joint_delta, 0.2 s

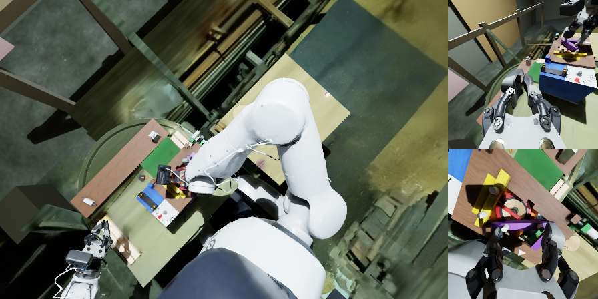R joints -134 74 128 -125 55 29 11, 337 -56 239, 29 22 -93, 61 -79 0, 81. L joints 0 -14 36 -90 45 -22 54, 420 270 300, 49 -87 -9, -87 -47 -17, 0. Camera 231 -151 1132, 7 -8 -99, -73 -68 0

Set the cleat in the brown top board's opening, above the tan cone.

R504500495501496493508459
